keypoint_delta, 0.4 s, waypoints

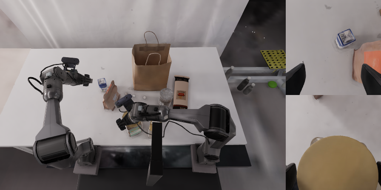R -56 759 321, -19 94 29, 83 0 55, 104. L -298 657 480, 9 83 55, 99 0 -16, 71. Camera 900, 0 86 51, 100 0 0

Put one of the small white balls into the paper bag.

R507464504494499495502503498 L560515504468500501546501494
